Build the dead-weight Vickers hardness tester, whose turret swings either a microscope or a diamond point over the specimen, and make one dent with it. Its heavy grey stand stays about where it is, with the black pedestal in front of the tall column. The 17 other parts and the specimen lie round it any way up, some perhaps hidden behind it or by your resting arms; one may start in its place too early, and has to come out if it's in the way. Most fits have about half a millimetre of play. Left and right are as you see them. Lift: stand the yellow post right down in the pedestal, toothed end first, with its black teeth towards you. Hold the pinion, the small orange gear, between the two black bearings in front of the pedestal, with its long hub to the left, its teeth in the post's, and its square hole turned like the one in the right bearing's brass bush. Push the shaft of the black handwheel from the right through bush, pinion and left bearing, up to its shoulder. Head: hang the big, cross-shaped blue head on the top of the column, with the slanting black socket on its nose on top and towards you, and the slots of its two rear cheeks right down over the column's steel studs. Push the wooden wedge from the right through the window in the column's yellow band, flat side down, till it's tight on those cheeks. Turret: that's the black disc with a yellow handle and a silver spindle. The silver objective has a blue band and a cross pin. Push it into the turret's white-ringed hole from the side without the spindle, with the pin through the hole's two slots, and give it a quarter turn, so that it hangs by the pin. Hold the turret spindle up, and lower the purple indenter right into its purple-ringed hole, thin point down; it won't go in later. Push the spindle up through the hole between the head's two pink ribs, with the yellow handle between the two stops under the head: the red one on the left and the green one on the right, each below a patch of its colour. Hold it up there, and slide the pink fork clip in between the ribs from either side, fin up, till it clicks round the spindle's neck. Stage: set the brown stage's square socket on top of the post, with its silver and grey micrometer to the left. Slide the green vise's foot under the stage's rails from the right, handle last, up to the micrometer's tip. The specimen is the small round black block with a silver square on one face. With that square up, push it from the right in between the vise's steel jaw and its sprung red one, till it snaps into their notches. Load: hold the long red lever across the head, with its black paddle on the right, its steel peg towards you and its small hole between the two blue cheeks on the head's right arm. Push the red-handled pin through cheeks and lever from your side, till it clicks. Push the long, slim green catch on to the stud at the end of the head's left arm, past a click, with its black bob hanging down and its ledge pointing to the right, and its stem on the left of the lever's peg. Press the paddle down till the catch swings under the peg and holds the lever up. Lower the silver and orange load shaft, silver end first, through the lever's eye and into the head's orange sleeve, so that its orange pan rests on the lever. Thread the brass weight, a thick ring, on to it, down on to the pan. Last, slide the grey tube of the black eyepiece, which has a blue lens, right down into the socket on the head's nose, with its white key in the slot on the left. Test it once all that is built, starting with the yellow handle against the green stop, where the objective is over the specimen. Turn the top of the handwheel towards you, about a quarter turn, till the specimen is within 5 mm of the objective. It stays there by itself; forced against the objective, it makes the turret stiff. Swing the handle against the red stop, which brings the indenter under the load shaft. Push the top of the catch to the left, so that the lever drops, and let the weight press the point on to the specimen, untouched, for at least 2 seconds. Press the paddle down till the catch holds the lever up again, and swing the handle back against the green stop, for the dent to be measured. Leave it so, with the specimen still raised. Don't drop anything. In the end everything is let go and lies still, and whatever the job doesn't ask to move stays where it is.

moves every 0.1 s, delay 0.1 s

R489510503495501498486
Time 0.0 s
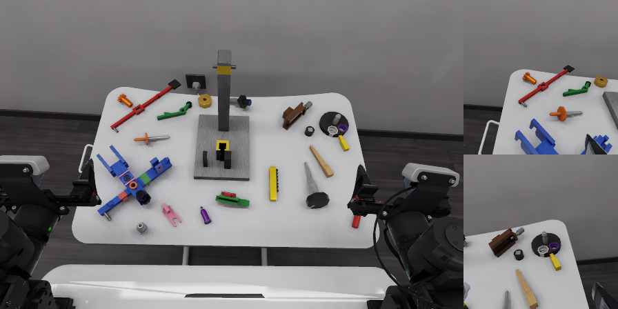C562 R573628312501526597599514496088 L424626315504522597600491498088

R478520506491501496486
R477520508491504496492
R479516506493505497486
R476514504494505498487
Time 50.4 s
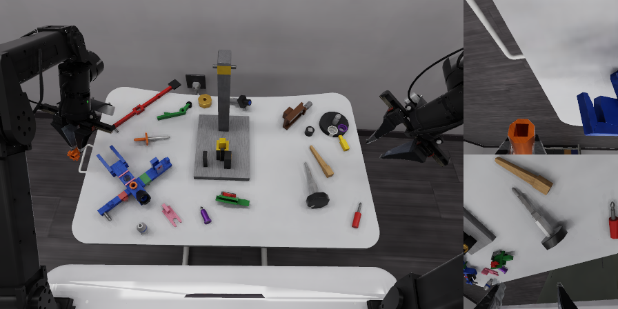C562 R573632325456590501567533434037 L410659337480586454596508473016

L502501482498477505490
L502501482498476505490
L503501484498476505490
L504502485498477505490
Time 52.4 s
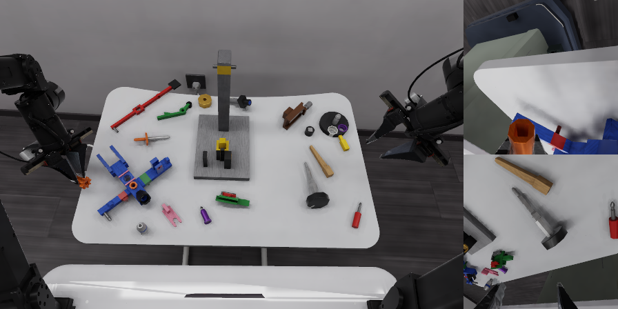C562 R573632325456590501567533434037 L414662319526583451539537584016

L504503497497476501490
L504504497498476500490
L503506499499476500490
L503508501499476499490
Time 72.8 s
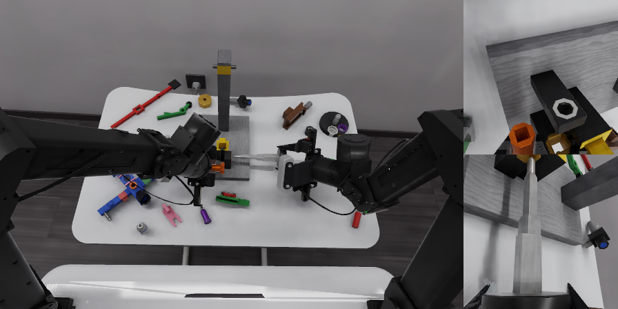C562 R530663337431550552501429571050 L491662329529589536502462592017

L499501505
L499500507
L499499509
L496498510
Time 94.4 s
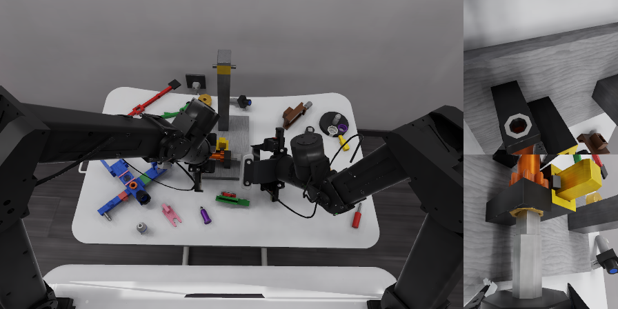C562 R514663338443559557502432573050 L490662337528589537502461592017

R498499499
R498498499
R498498501
R498499502
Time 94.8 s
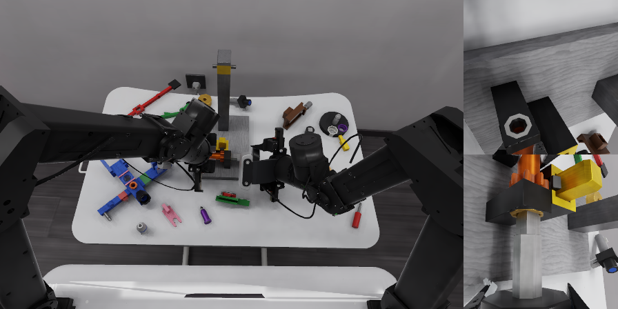C562 R514663338444560557502431573050 L490662337528589537502461592017

R498500502
R497501502
R497501501
R497501499
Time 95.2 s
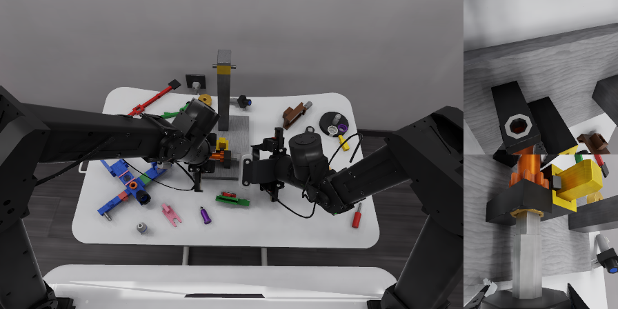C562 R514664338444560557502432573050 L490662337528589536502462592017

R497499498
R496498498
R494498499
R491498500501498500490
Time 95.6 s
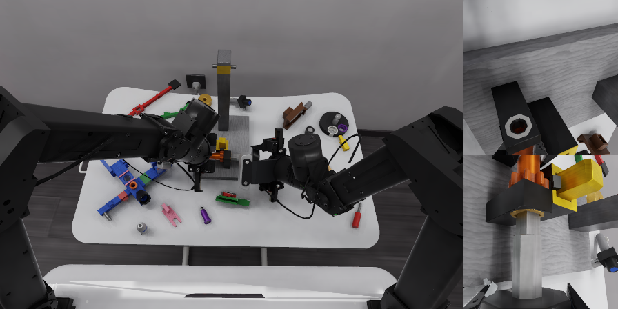C562 R514664338444560558503432573050 L490662337527589536502462592017

R490498500
R491498500501497501490
R491497500501497502490
R491497499501497502490
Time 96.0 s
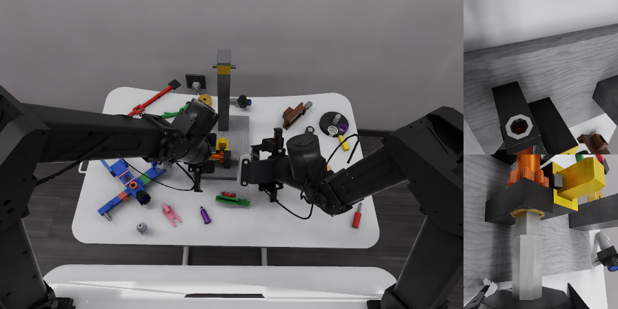C562 R514664338445560558502431573050 L490662337527589536502462592017

R491496499501497502490
R491496499501497502490
R491496499501497502490
R491496499501497502490
R491496499501497502490
R491496499501497502490
R491496499501497502490
R491496499501497502490
R491496499501497502490
R491496499501497502490
R493497499500497501490
R495497499500498500490
R498497499500499499490
R500498499
R502498500501500498490
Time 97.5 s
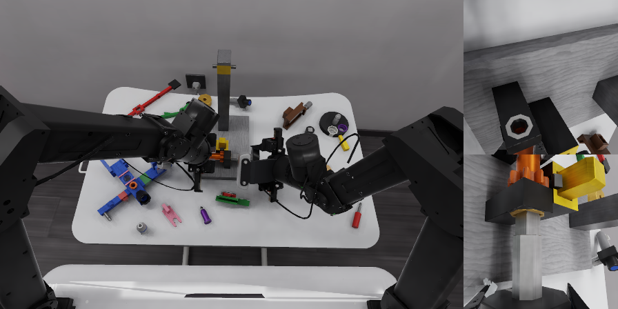C562 R514664338446561558502432573050 L490662337527589536502462592017

R504498500500501498490
R502498499
R498498498
R497498500
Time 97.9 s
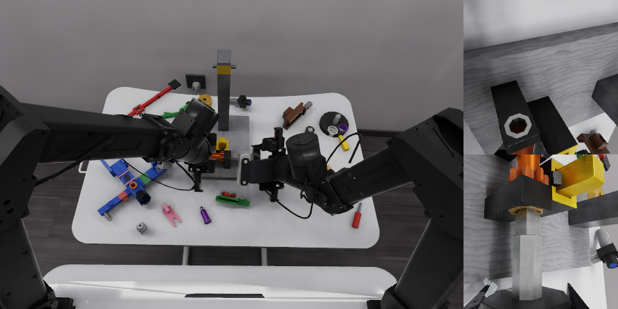C562 R515663338448562559502432573050 L490662337528589536502462592017

R498498501
R498500502
R498501502
R498501501
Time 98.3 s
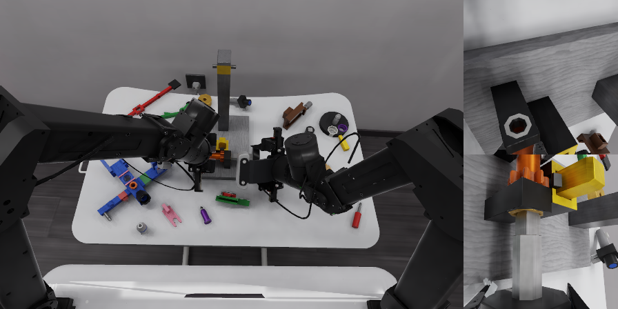C562 R514663338448562559502432573050 L490662337528589536502462592017

R497502500
R497500499
R497499498
R497498498
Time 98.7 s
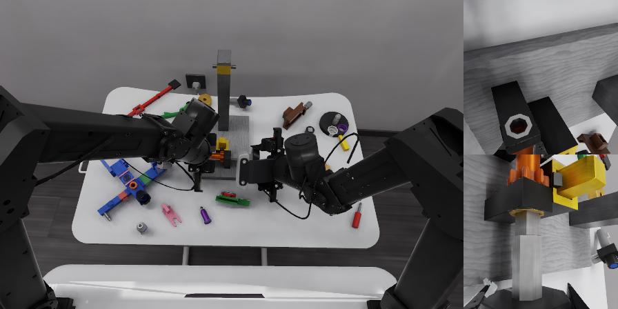C562 R514664338448562559502432573050 L490662337528589536502462592017

R496496499
R493497500
R490498500501498501490
R490498500501497501490
